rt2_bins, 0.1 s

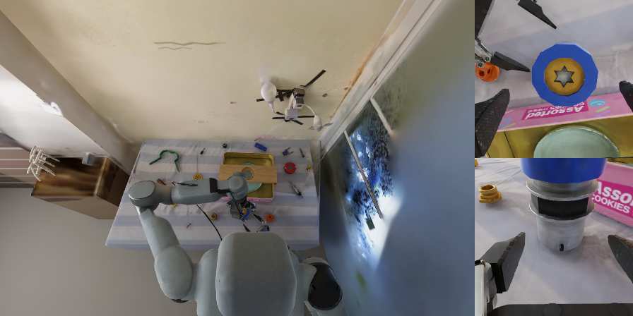R 268 -19 35, 70 63 -34, 67 -74 1, 78. L 301 15 137, -4 -10 -99, 19 98 -11, 93. Camera 36 25 1293, 43 1 -90, 0 -100 -1

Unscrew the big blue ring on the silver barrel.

0 129 129 128 128 128 128 56 128 127 129 131 127 124 22
